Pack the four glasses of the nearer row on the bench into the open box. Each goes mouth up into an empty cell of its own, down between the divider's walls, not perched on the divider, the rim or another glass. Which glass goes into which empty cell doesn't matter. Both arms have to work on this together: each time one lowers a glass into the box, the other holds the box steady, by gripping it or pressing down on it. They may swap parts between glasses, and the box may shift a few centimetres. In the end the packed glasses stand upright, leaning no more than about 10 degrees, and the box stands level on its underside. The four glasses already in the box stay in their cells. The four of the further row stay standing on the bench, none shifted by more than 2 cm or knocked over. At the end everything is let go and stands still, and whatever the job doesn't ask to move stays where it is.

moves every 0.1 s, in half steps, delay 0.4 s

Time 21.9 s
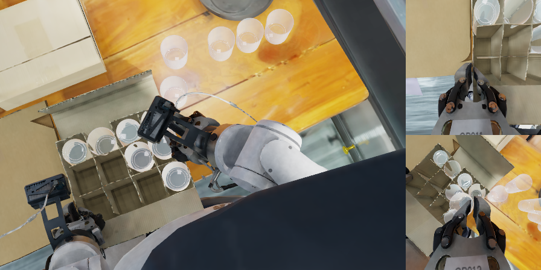C580 R480749297437571531545501590004e578703225 L439761263481585549594500535002e459667164

R502506502
hold
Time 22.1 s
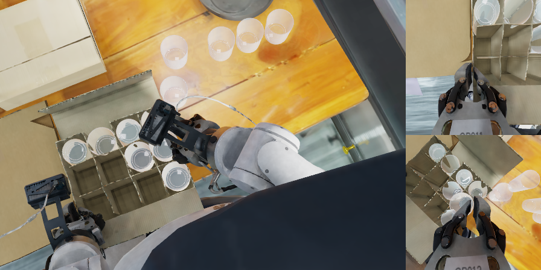C580 R480753297437571531545501590004e578703225 L439761263481585549594500535002e459667164

hold
hold
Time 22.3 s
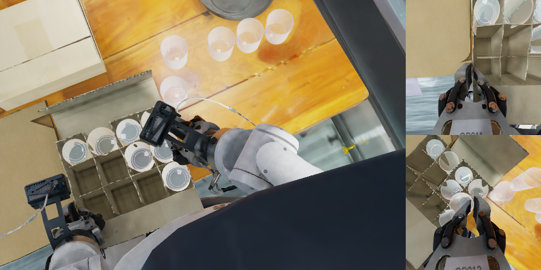C580 R480754297437572530545501590004e578703225 L439761263481585549594500535002e459667164

hold
R502500500500500498514
